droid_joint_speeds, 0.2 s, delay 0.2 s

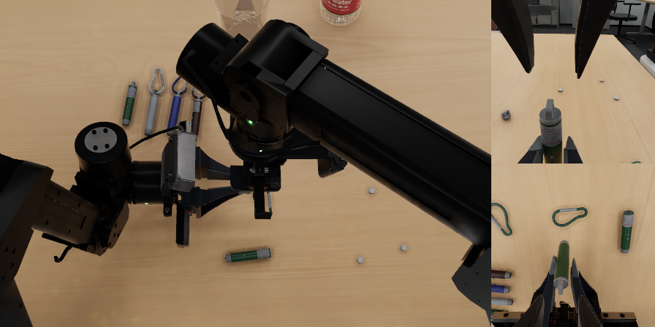R joints 52 119 115 -79 -2 141, 263 26 139, 0 12 -99, -100 0 0, 20. L joints -19 111 29 68 70 14, 265 41 74, 0 -100 -9, -100 0 0, 12. Camera 0 2 864, 35 4 -94, -2 -100 -5

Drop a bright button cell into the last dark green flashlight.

[-0.21, -0.82, -1.10, 0.16, 0.07, -0.18, 0.76, 0.17, -0.54, 0.39, -2.28, -0.05, 1.27, 1.00]
